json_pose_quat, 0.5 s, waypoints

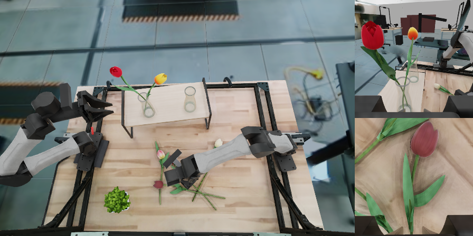R -150 -37 34, 12 13 -98, 73 -69 0, 30. L 77 274 328, 29 -95 -8, -96 -29 0, 30. Camera -302 -28 1035, 43 5 -90, 1 -100 -5
{"right": {"position": [-0.150, -0.037, 0.034], "rotation": [0.037, -0.915, -0.394, -0.080], "gripper": 0.030}, "left": {"position": [0.077, 0.274, 0.328], "rotation": [0.403, 0.591, -0.439, 0.544], "gripper": 0.030}}

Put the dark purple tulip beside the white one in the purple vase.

{"right": {"position": [-0.146, -0.033, 0.017], "rotation": [0.041, -0.918, -0.386, -0.082], "gripper": 0.000}}
